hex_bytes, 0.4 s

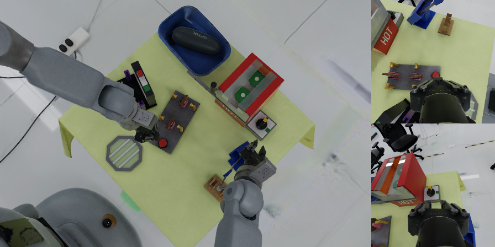R 229 1343 236, 29 74 60, 70 26 -66, 25. L -84 1374 257, 33 93 -17, -44 0 -90, 0. Camera 1448, 0 98 22, 100 0 0

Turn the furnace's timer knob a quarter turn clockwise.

86781391D81D82C7FAC7B7FC8008018017FF801FFF
